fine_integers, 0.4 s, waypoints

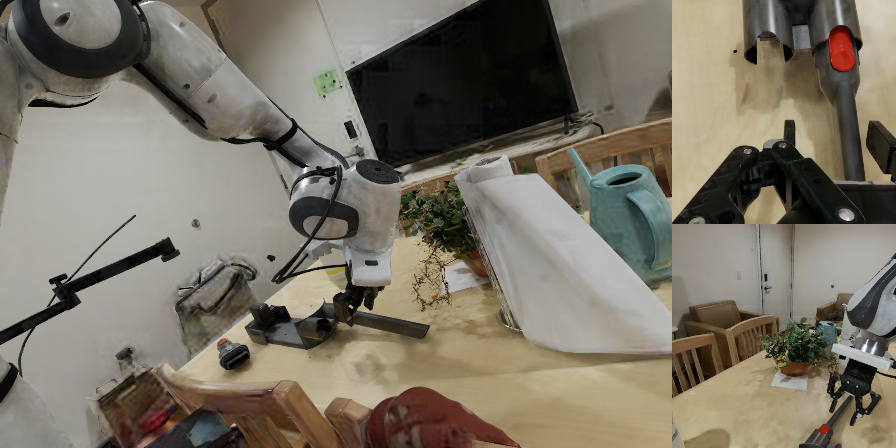R 530 179 63, -9 59 -80, 99 12 -2, 56. Camera 163 -553 433, 47 86 -22, 76 -52 -39
53045,17857,6327,-17222,-19369,-5516,5647

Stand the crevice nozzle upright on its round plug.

53810,18814,3072,-16996,-19282,-5901,5601
